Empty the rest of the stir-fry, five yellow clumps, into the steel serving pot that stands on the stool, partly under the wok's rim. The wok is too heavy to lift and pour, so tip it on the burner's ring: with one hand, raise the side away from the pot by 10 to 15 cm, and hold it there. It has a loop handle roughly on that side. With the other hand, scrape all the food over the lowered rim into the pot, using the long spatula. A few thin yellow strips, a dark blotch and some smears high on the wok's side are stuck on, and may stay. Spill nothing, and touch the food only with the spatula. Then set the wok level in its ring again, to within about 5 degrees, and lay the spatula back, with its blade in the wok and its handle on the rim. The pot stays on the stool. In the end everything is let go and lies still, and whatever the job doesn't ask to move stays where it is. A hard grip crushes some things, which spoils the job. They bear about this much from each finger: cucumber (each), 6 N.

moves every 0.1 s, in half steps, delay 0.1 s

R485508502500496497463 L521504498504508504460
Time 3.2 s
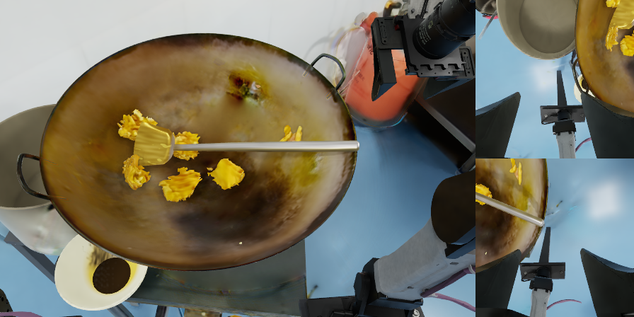C550 R570590362495589546600501508087 L395588349495587549600503504087

R471514506500492494463 L544510494512514508460
R456520506501488493479 L565512489519522515477
R454518506502488491500 L571508481525526517500
R451518504504488487500 L567508480528528520500
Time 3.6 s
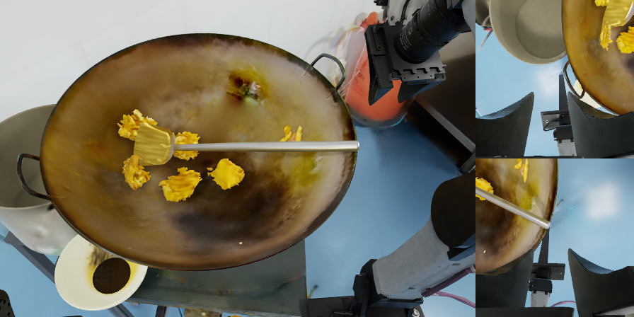C550 R564594363494590543599499516050 L404591349498584555599508493048

R451514504507488487500 L560512482526526522500
R452514502506486484500 L555516485525526523500
R455514502506484484500 L549516488527526524500
R455514505506482484500 L542514490527526524500
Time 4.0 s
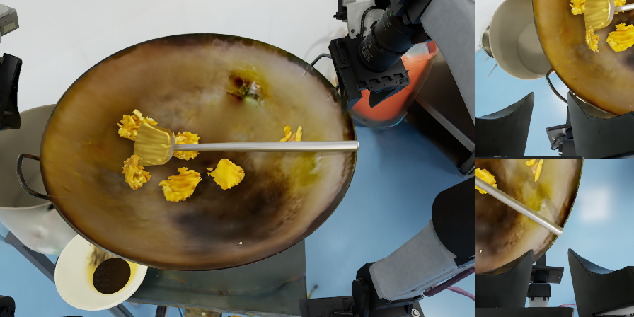C550 R554599365495591542596493527050 L417593346503573568595520475047

R456514506508482483500 L539512490528528526500
R455518508506480481500 L538510491528528529500
R454522509505478480500 L536510493528528529500
R455524513503476479500 L535510494530528530500
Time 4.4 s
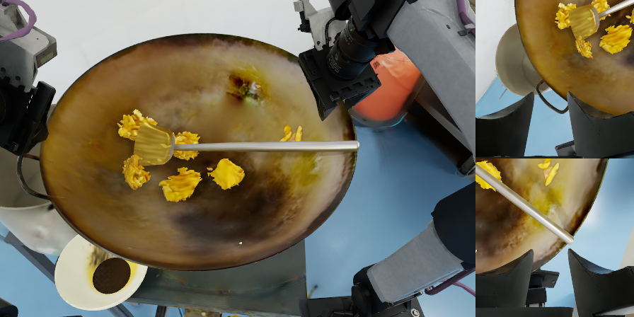C550 R545603365496590543591485540050 L427595344510562578586534462047

R454530515500474476500 L532510494530528530500
R455530516500472476500 L532510494530530530500
R455530516500470476500 L534510496530530530500
R455528516503470476500 L534510496530530530500
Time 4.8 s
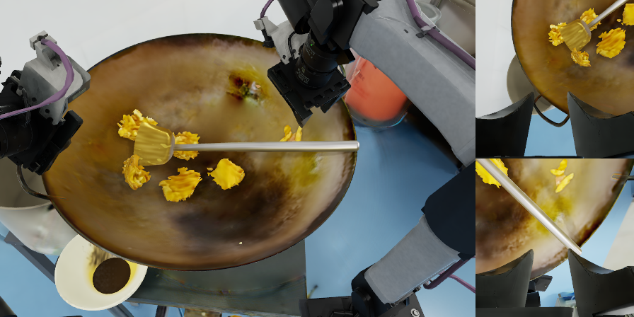C550 R536608367498591541582477553050 L436598342520550584573550453047

R453530516503468476500 L537510496531530531500
R453530516502468474500 L537510496531530531500
R453530516502468474500 L537512496531532531500
R453530519503468476500 L537512496531532531500
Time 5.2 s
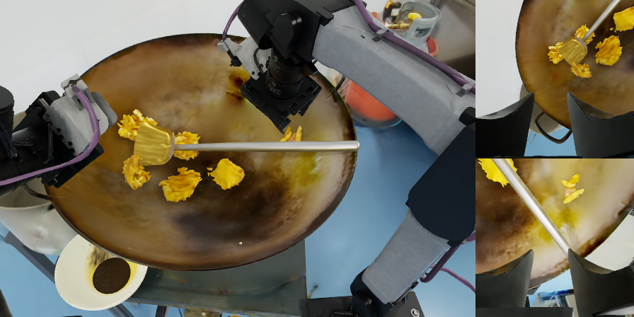C550 R527613368501591540568470567050 L444599341532537587558565451047

R453526519505468477500 L539512493531534531500
R453526519505468477500 L544514494533534533500
R450526519505468477500 L546514494533534533500
R449524521503468479500 L548516492531536534500
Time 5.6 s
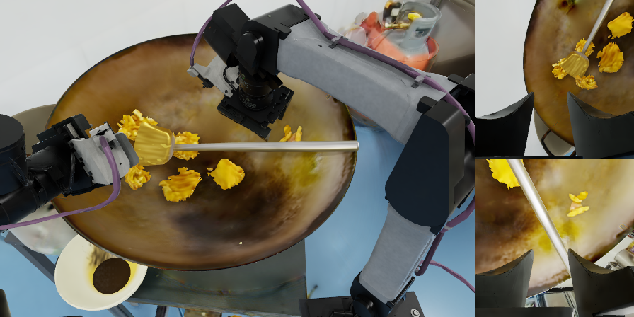C550 R518620370504592540552464577050 L452601341544527586541579455047

R447522522505468480500 L552516491530538533500
R445516528506470484500 L559516489531540531500
R442512528508470486500 L565518489531542531500
R442514528508472486500 L570524488530542533500
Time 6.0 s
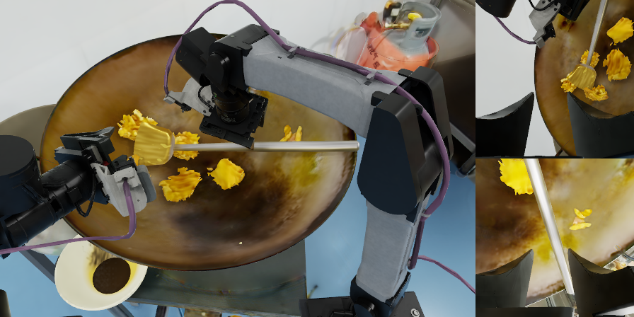C550 R511627371508592539534461585050 L459603340555519581523590464047

R442516528508472486500 L573528488530544533500
R442520528508474488500 L579528485531544531500
R443520529508476488500 L583530484531546531500
R449518529507480490500 L581530485528542529500
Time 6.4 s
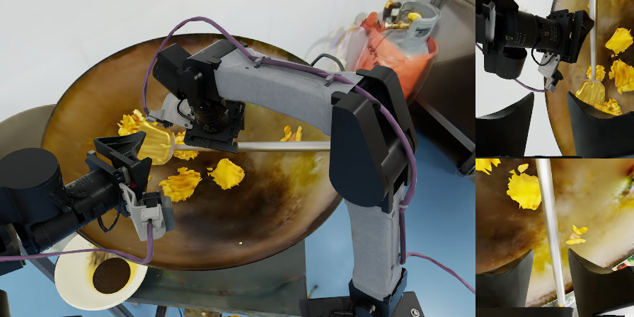C550 R502633374510591540519459589050 L470606340568515572504597476047

R453516528507484493500 L573528486525536526500
R461510524507486495500 L562524486521532522500
R471500520508490497500 L542516487515522514500
R474498520508492500500 L535512491509516508500
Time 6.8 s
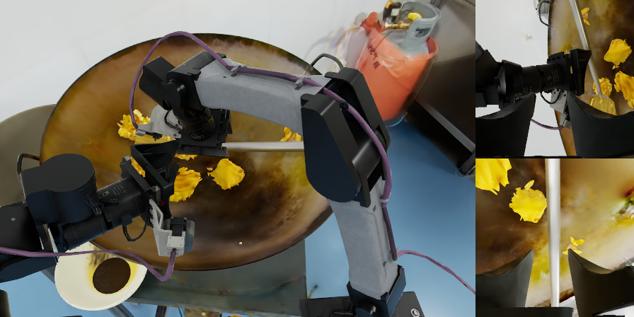C550 R497639376511591540510459591050 L480611340576517562489599487047

R475498521509496502500 L531510493506512505500
R478500521507496501500 L531512496504510504500
R481500518507498501500 L528502496504508501500
R481500518507498501500 L525500496503506500500
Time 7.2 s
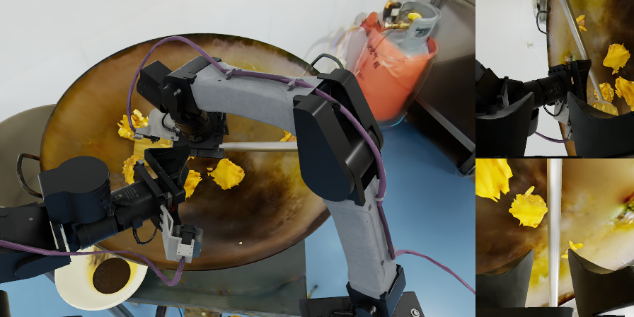C550 R496641377511591540508459591050 L484614340578518559485598490047

R481498518509498502500 L524494498504506498500
R481500518507498501500 L524490500506506497500
R482500516506498503500 L524488500506506497500
R484498515504498501500 L520486499504506496500
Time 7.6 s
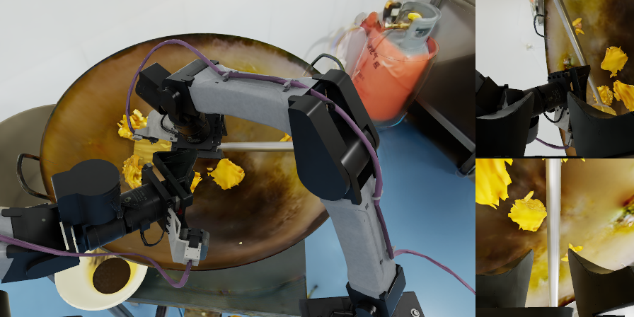C550 R495642378511591541508458590050 L486616340579519558483598490047

R485492513506498503500 L517482496504504496500
R485490513506498503500 L514478497503504494500
R486488512506498503500 L513478498504504496500
R486488512506498503500 L511478500504504496500
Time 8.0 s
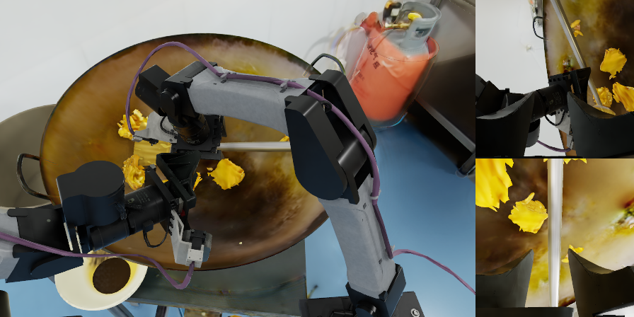C550 R494643378511591541508458591050 L487617340579520558482598491047

R489490509506498503500 L511478500504504496500
R493494507 L510478498503504494500
R496496502 L508482500
L504490498
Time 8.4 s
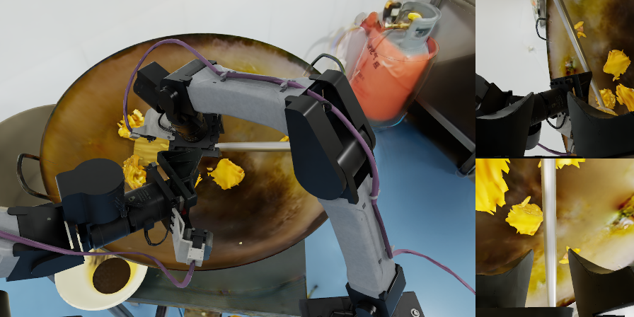C550 R493642379510590543508456590050 L488615340580518557484598492047

L501496499
hold
hold
hold
R503518506500500500489
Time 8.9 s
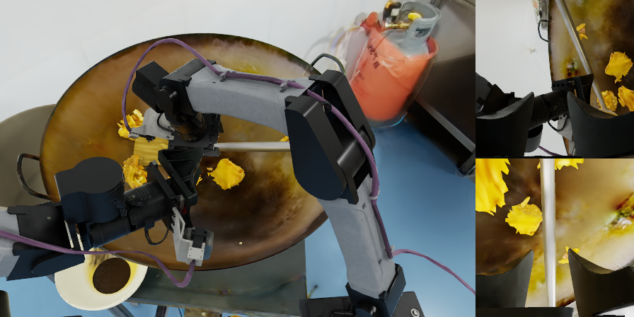C550 R493642379510590543508456589050 L489614340581517556484598492047

R505534513500500503489
R512552516499500499493
R523568513494500495500
R527568512491502492500
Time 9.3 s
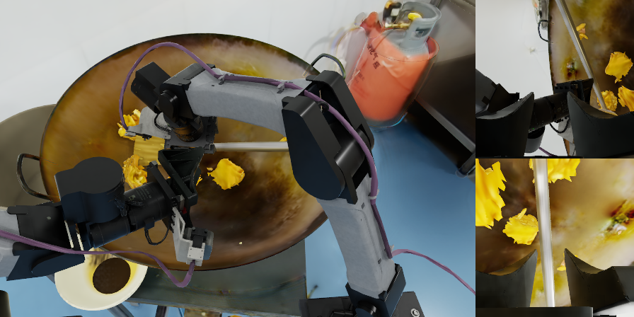C550 R489644382505588547509453588039 L489614340581517556484598492047

R532560513491502492500
R527542506491502495461
R523528499493502496461
R521520498494502497481
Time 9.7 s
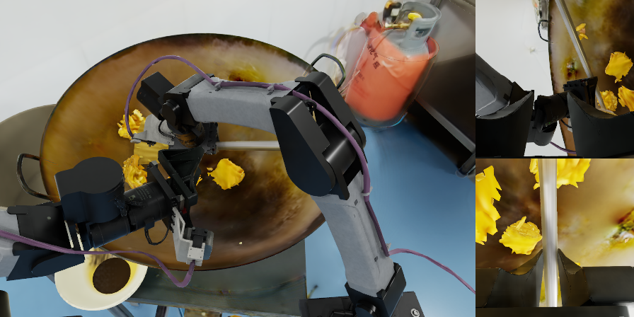C550 R490651384507589546508454588019 L489614340581517556484598492047

R522520496494502497481
R522520496494502497481
R523498499494502497490
R523478499494502497490
R518452498488514508490
R511426500487526520490
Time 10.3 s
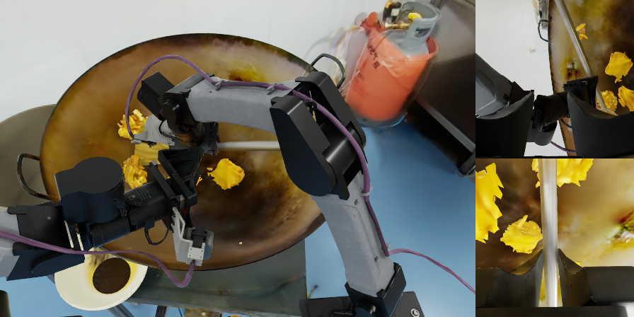C550 R492650383508590543507456590020 L489614340581517556484598492047

R499418504490538534490
R494426497489544539490
R497438486485546537490
R495446482485546537490
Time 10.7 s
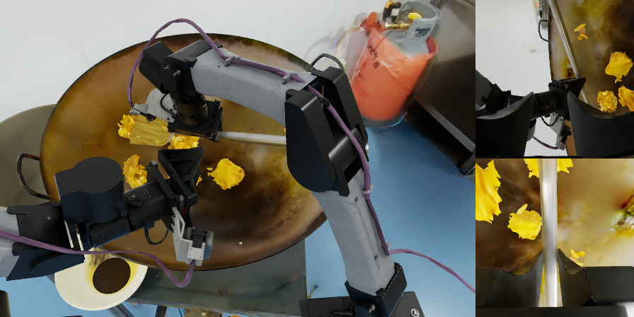C550 R492639382504593536526465590020 L489614340581517556485599492047

R493454480483546539490
R493456475480546539490
R493456472479546538490
R492452471480548539490
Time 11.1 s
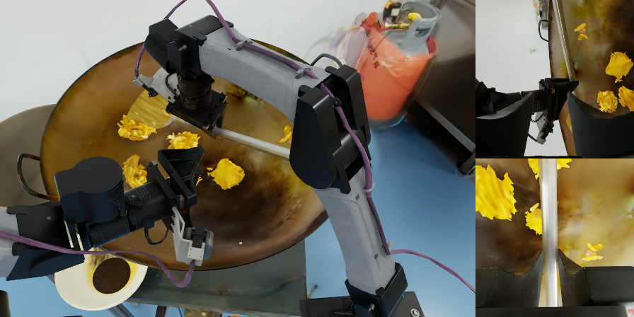C550 R491633379495596528549478585020 L489614340581517556485599493047

R489448465481548542490
R490444461481548542490
R489432452481548545490
R491420445482548546490
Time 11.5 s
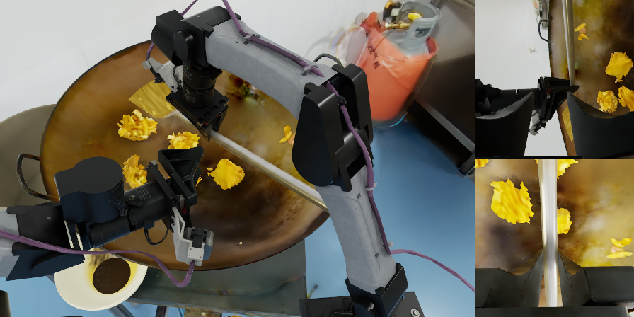C550 R488632375487597521568494573020 L489614340581517556485599492047

R495426444485540540490
R495440452487532532490
R497456459488524525490
R498464463490520520490
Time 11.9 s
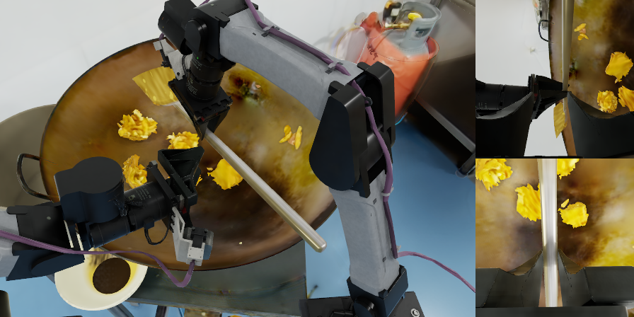C550 R486625370477595519580508560020 L489614340581517556485599492047

R498464463491516519490
R498458463492514520490
R498454463494514521490
R499456466495512520490
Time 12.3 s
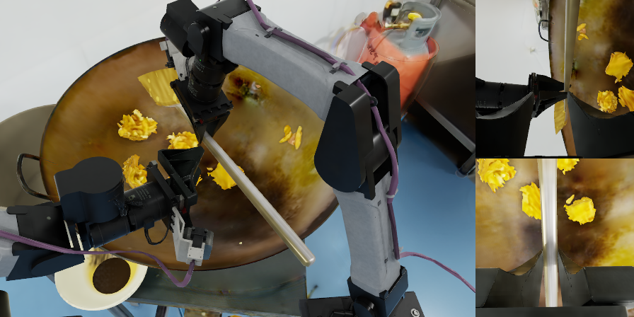C550 R486625368475595518584512554020 L489614340581517556485599492047

R500460470495508517490
R500464473496506516490
R502466474496504513490
R503466476496502513490
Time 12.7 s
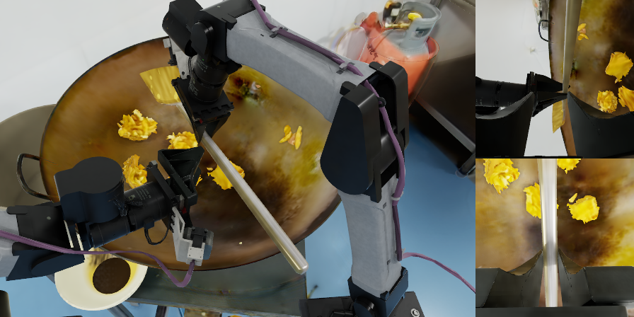C550 R486624367473595518585515550020 L489614340581517556485599492047

R502464477496502513490
R502468480498502511490
R502478486499502507490
R502492491
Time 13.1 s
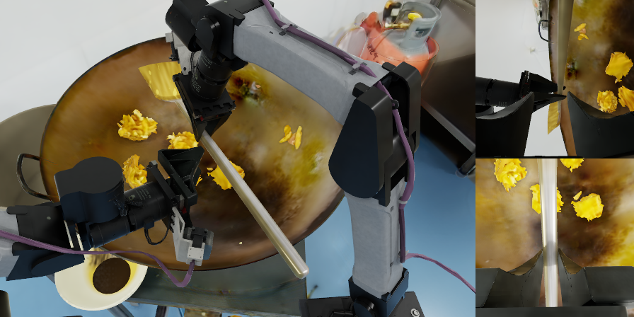C550 R485620364468593518585519550020 L489614340581517556485599492047

R503502497
R503506500
R501506501
R501506501
R501504501
R501504501
hold
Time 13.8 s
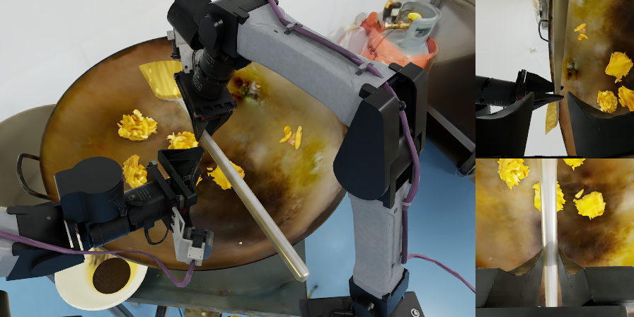C550 R486619363467593518585520549020 L489614340581517556485599492047

R499504501
hold
hold
R500504503
R500502503
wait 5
L517510505497500503500
L533520508495500506500
L550524519493500507500
L556506527
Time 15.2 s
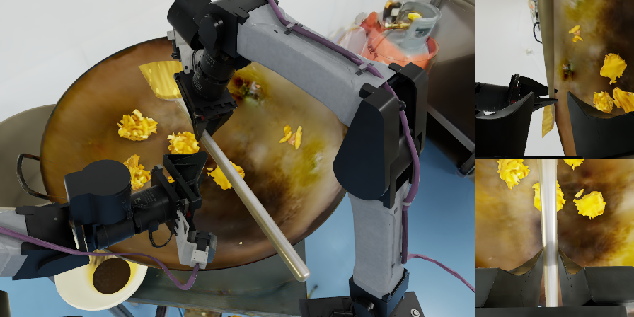C550 R486619363467593518585520549020 L491619340581522555481598490047

L551488530500500497500
L542486528
L536486525
L534486523
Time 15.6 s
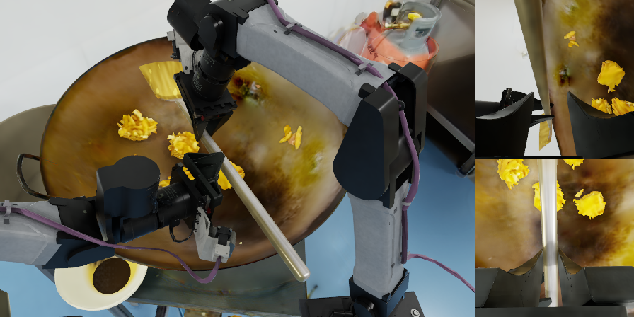C550 R486620363468593517585520549020 L497621343580524555479597488047

L531486520
L526486519
L526486519
L526484519
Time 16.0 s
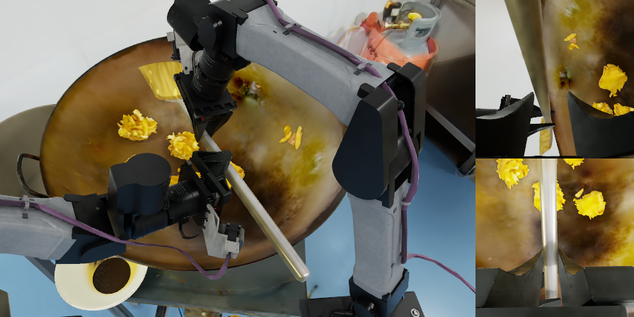C550 R486620363468593517585520549020 L500622345580524555479597488047

L528486520
L522484517
L516484515503500497460
L513482512503500497460
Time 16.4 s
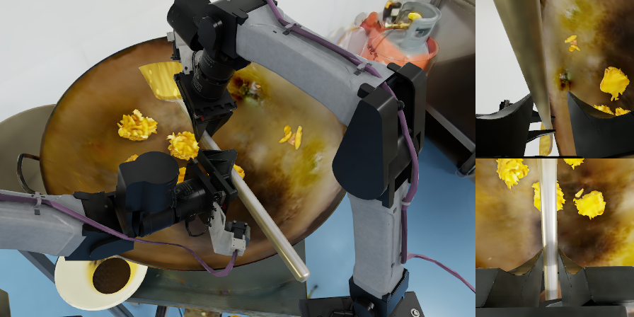C550 R486620363468593517585520549020 L502622346580524555479597488038

L513482512501500496472
L510490512500500497489
L510490512500500497489
L509490511500500497489
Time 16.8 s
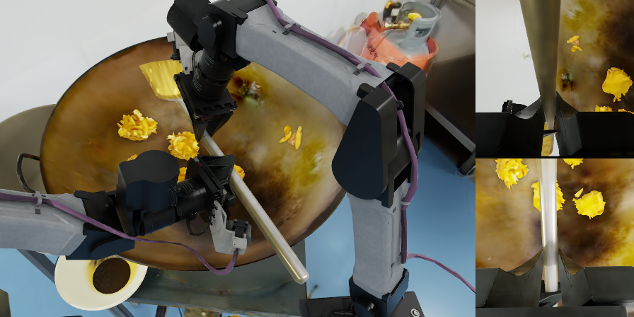C550 R486620364468593517585520549020 L503621346580523555480597489012

L506490508
R496500496 L504492504
R494500495 L504492504
R494500495 L503494503
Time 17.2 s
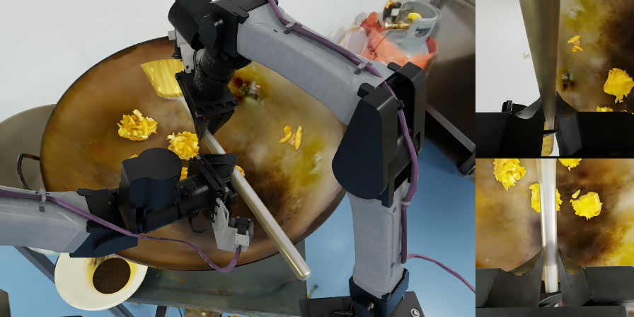C550 R487620364469593519585518549020 L504621347580523555480597489012

R494500495 L501492501
R493500493 L501494501
R493500493 L501494501
R493500493 L501494501
R493500493497498503531 L501494501
R493500493497498503531 L501494501
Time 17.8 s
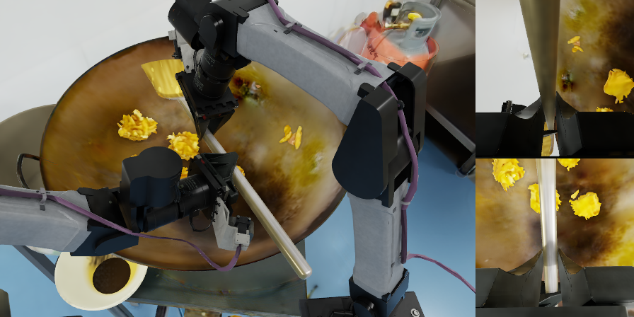C550 R487620365469593519585518549022 L504621347581523555480597489012

R495500493497498503525 L500494500
R504502504 L500492497
R509502508 L500490497
R510502509 L500492497
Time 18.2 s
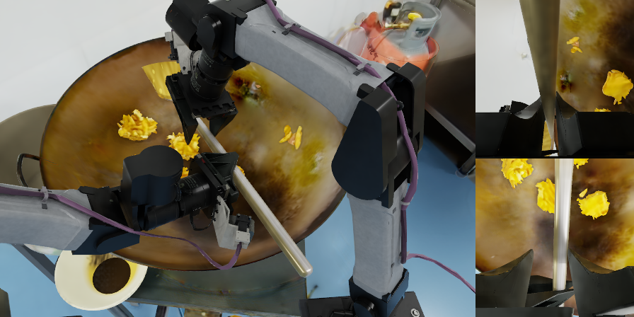C550 R485620362466593516584522550050 L504621348581523554481597487012

R510502509 L500492497
R509502508 L499492499
R507502504 L499492499
R513484501 L499492499
R521464498 L499492499
R538444505 L497494500
R553434519506502503500 L497494500
R549448523506502503500 L497494500
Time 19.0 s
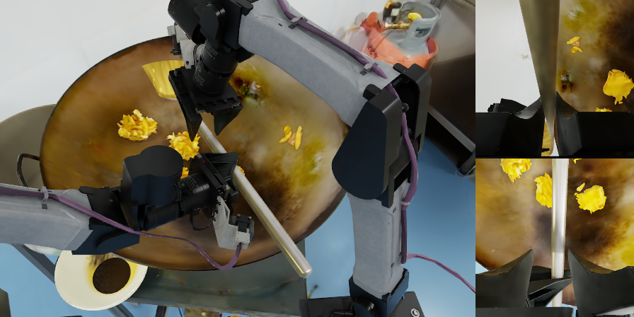C550 R488615362468593515585521549050 L504621348581523554480597488012

R554456527507502507500 L497494500
R558456529509500511500 L497496500
R568456535511502515500 L492478506
R571458535511500518500 L485464513
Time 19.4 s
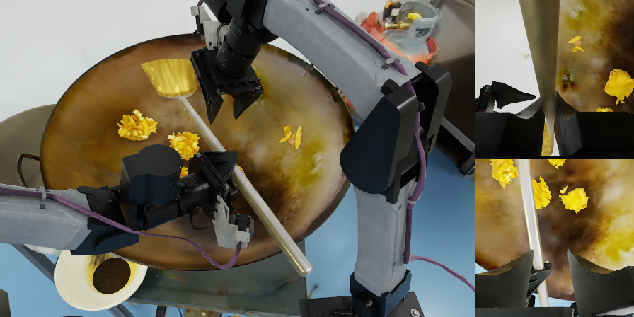C550 R497609369467592520586521546050 L504620348581522555481597489012

R566470531509500519500 L481438521498498490490
R565480530507498520500 L477418531498496476490
R562486530507498520500 L480424528494494465490
R561486531508498521500 L484442523488492457490
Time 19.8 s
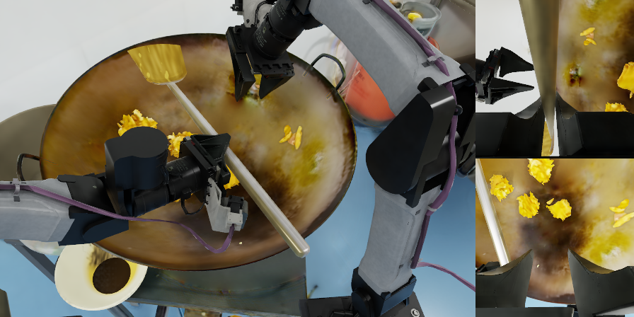C550 R509604377460587529586525543050 L500610351580516558487599490012

R559486530508498524500 L488458519484492453490
R559486530508500524500 L487472518480492454490
R558488529510500525500 L484486518477492454490
R555488529510500525500 L481496521477490454490
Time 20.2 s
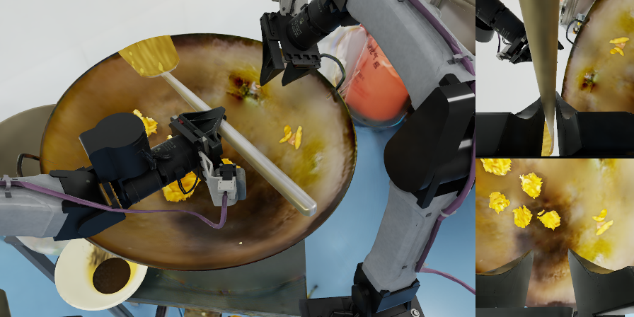C550 R521602386453580537586531541050 L499597354579495561515598489012

R554488527510498525500 L480508522475488456490
R552488529511498526500 L480528525471488460490
R552490529510498528500 L483542528469488463490
R552492529510500528500 L486544528469488463490
